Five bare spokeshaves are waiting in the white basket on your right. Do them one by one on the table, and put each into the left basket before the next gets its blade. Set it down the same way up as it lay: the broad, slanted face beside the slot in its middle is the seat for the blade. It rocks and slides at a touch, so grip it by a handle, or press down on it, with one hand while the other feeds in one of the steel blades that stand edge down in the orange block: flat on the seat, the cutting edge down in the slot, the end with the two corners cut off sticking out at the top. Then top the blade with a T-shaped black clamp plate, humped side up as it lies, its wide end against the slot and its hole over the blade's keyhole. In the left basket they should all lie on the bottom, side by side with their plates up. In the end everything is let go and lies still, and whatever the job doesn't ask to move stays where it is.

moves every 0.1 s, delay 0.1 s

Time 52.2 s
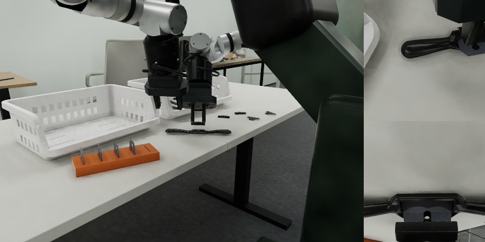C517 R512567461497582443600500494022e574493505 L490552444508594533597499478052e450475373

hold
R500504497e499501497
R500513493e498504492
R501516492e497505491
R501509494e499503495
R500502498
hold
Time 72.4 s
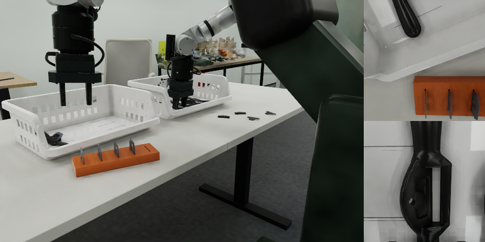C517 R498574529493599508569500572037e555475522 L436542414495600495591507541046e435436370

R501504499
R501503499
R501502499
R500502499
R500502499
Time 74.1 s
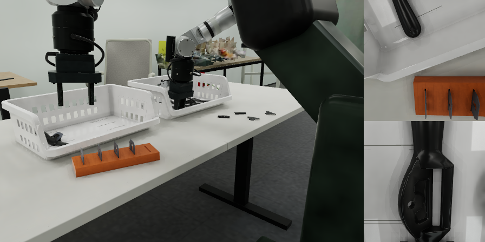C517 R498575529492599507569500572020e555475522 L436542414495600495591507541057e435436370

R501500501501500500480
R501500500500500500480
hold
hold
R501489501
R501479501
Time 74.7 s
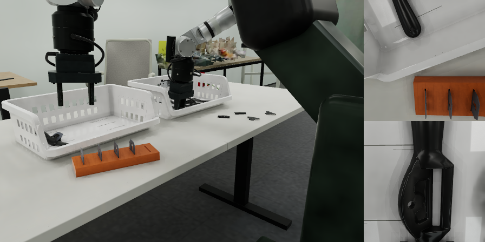C517 R498575529492599508569499572020e555475523 L436542414495600495591507541057e435436370

R499467502
R498459502
R501459493500495501490
R505464483500491501490
R510468474500489500490
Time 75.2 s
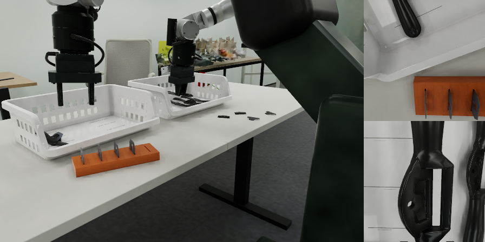C517 R500559526492599507566500575020e561467530 L436542414495600495591507541057e435436370

R512468472501489500490
R512468469501489501490
R512468467501488501490
R513468465500488500490
R513468464500489500490
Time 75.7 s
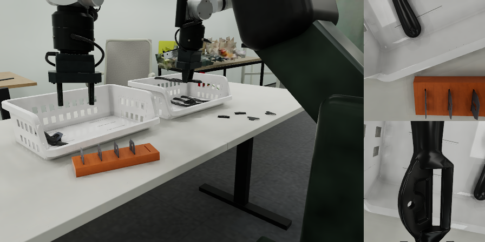C517 R506543510491599506550500587020e565461534 L436542414495600495591507541057e435436370

R514468462500489501490
R514468460500488501490
R508481477500493500490
R501494492
hold
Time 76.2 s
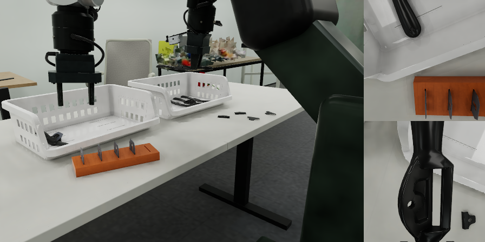C517 R512531494490599504536500593020e564458535 L436542414495600495591507541057e435436370

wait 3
R502506495501498500490e498504498
R508522478501493499490e491517491
R517538455500486498490e485531481
R525546437499481498490e481540472
R527542430499480499490e481540467
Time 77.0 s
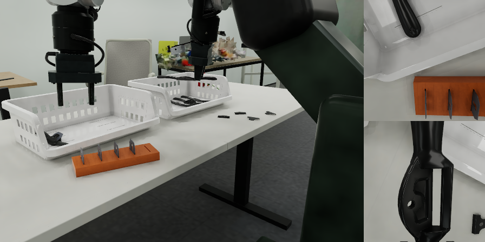C517 R516541484490599505523497597020e560465531 L436542414495600495591507541057e435436370

R525531435498482501490e484534468
R517518455498488501490e491522478
R508507480499495500490e497510490
R501501495
hold
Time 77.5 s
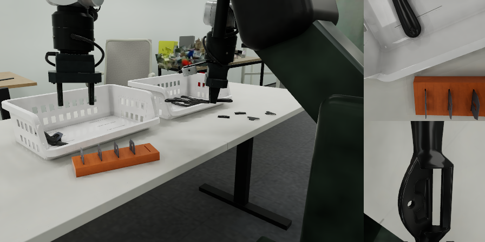C517 R524552462489599501503499600020e554477520 L436542414495600495591507541057e435436370

hold
hold
R499507499e502502499
R498525498499501500490e504508494
R499544498e506514488
R502554500e507518484
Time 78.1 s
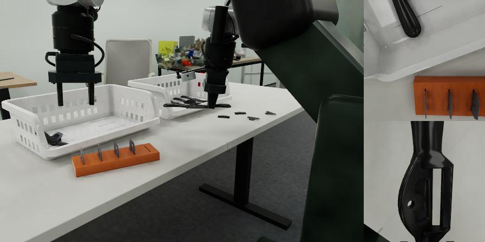C517 R523559462488599501503500600020e555479518 L436542414495600495591507541057e435436370

R505550500500499500490e507517484
R506535500e505511488
R504515499e502505494
R501503499
hold
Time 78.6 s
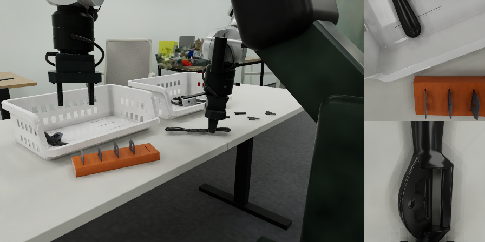C517 R524575463489599501503499600020e557485513 L436542414495600495591507541057e435436370

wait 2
R500502499
R500503499
R500504500
R501503499
Re504503497
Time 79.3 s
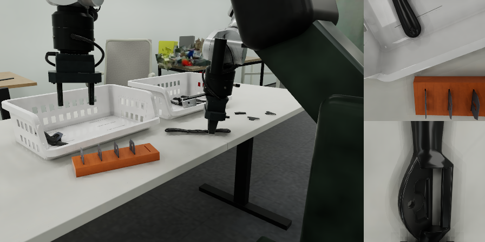C517 R524576462488599501503500600020e558485513 L436542414495600495591507541057e435436370

hold
hold
hold
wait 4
R500499501500500500526
R500499501500500500526
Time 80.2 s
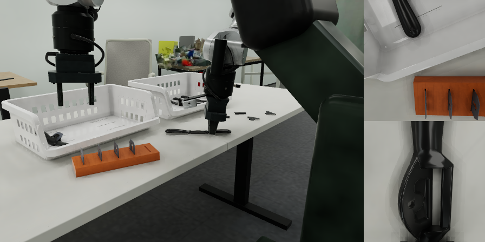C517 R524577462488599501503500600023e559486513 L436542414495600495591507541057e435436370

R500499500500500500522
R500499499
R502496499497500507500
R503494498494500514500
R511495499493501514500e545501511
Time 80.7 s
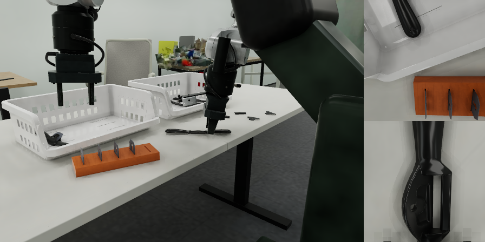C517 R523575462477597497502504600045e565485514 L436542414495600495591507541057e435436370

R512495499493502514500e549501507
R512496499494503515500
R513497499496503515500
R512499499498503514500
R512501498499502513500
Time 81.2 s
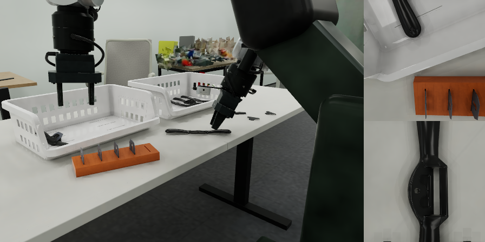C517 R525572462452587491503512599045e583486516 L436542414495600495591507541057e435436370

R509502499499501507500
R509503499501502506500
R504501500502502509500
R509504497502501509500
R506503497501501505500
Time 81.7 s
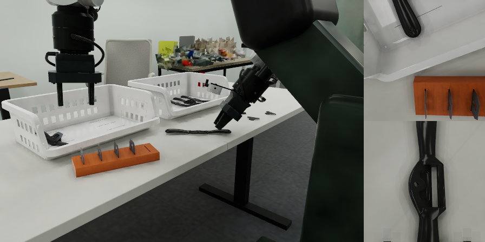C517 R528572462436577494503511599045e595487511 L436542414495600495591507541057e435436370

R506503497501501504500
R502502498502501507500
R505504498503501507500
R505504497503501507500
R505504497503501507500
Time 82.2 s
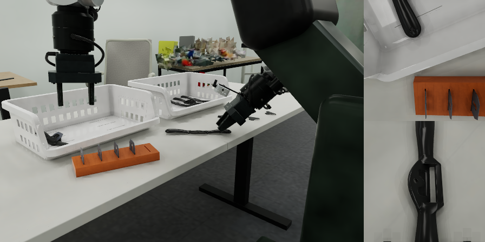C517 R529574462426568499504506600045e601489505 L436542414495600495591507541057e435436370

R505504498504500506500
R504504498504500506500
R504504497503500507500
R504503496502500505500
R503502497
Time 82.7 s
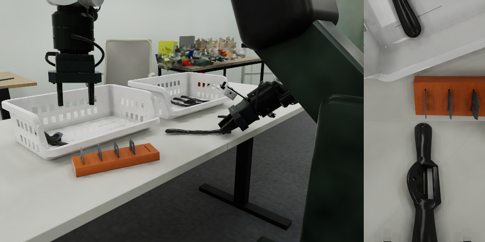C517 R531575462419559504504500600045e602491500 L436542414495600495591507541057e435437370

R501501498
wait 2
R500500498
hold
L505504499498505499500e499504503
L518514495493517499500e498514511
L533526491488534498500e497526522
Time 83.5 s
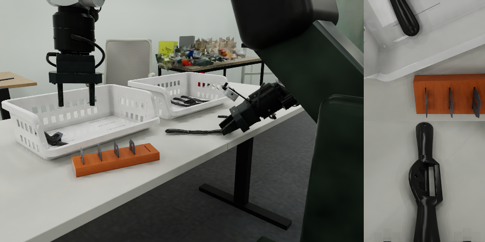C517 R531575462419558504504500600045e602491499 L437543414494600493593508535057e435439372

L546531490485548496500e498535531
L550530493485556497500e501540538
L549526499486560498500e506542542
L546520504488560499500e510539542
L539514509492554500500e513533538
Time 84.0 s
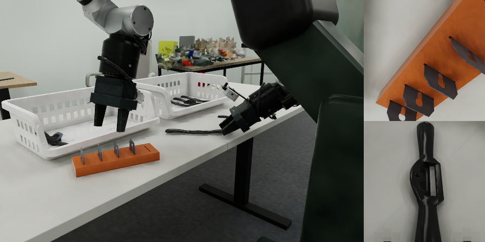C517 R531575462419558504504500600045e602491499 L457556411480596478583504445057e436455387

L532508511495542500500e512525530
L520504508497525500500e509515519
L509502504499510500500e504506508
L502500501
hold
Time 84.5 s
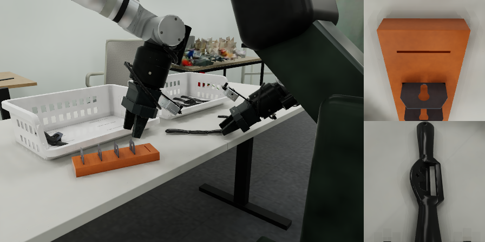C517 R531575462419558504504500600045e602491499 L467559414470594484545500411057e440465399

hold
hold
L500511500e503506501
L500532500e510516503
L500537498e512519503
L501520497e507511501
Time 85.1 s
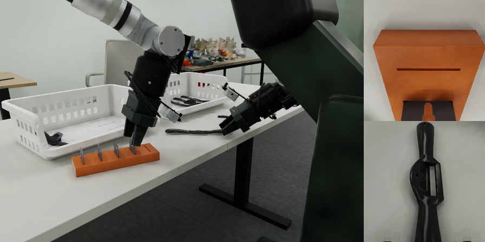C517 R531575462419558504504500600045e602491499 L467566415470594485545500411057e442468399

L501505499
hold
hold
hold
R500500500500500500460 L501501499500501500460
R500500500500500500460 L501501499500501500460
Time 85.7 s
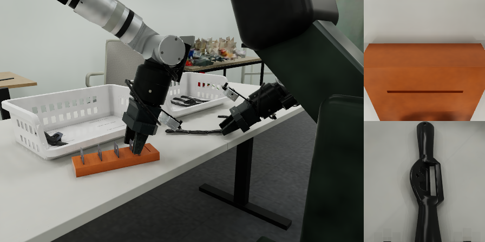C517 R531575462419558504504500600032e602491499 L467570414470594485544500410044e443470399

R500500500500500500468 L501500499500500500460
R500500500500500500476 L500500499500500500460e501504490
R500500500500500500476 L500500499500500500460e501504490
R500500500500500500476 L501500499500499499460
hold
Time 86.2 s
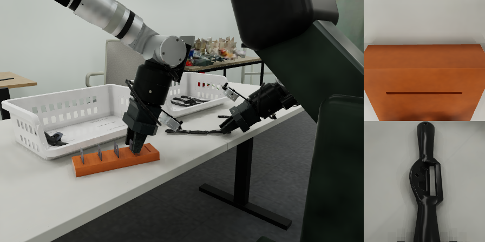C517 R531575462419558504504500600024e602491499 L467570414470594485544500410043e444471397

L500498499
L500496499
L500494500e501503487
L500492500e502504483
L501491499
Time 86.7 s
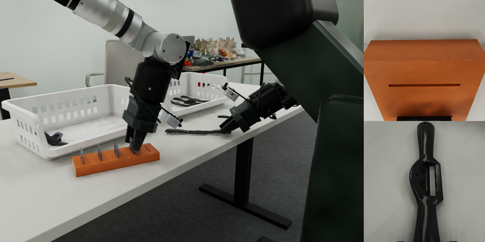C517 R531575462419558504504500600024e602491499 L467568414470594485544499410043e443471395

L500489499
L503485501503499494490
L506482504506497489490e489481476
L510479507507496487490e490479475
L516479508507496487490
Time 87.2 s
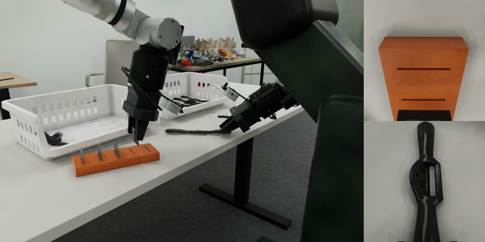C517 R531575462419558504504500600024e602491499 L470561415481598489546499411043e441466388

L521477512508497487490
L524475514508497487490
L526474515508497486490
L526475515509497486490
L525475515509497487490
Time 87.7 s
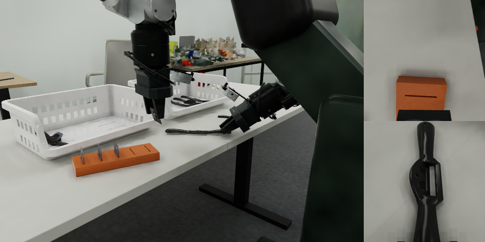C517 R531575462419558504504500600024e602491499 L483549421507600503550499414043e438458381

L525475514508497487490
L515485508505497493490
L503495502
hold
hold
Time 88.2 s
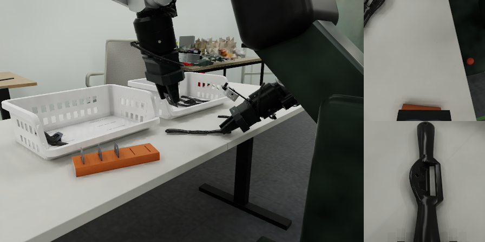C517 R531575462419558504504500600024e602491499 L491542426519597512553500415043e437455378

hold
L500502503e501502501
L504507511503496499490e503511502
L509515521506492498490e508522502
L515521529508488497490e514533501
L520526535509484496490e521542500
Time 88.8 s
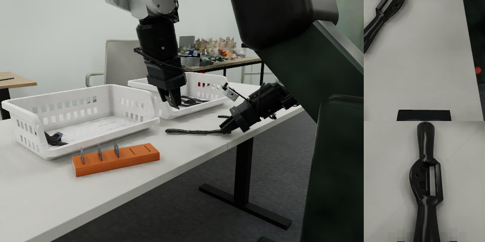C517 R531575462419558504504500600024e602491499 L492546432519596520560505420043e440460378

L525528538510481494490e529547498
L527528539511478492490e537548495
L527527537510475492490e544547492
L526526532508473492490e550544491
L525524527507473491490e554538490
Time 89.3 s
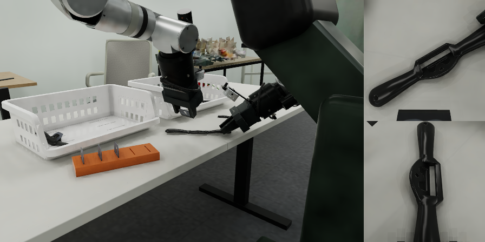C517 R531575462419558504504500600024e602491499 L502559451515588544587510451043e456482376

L522522520505474492490e554531489
L518520513503477493490e551523491
L515517507502480494490e544516492
L510513503501485496490e534510494
L508508501500491498490e521506497
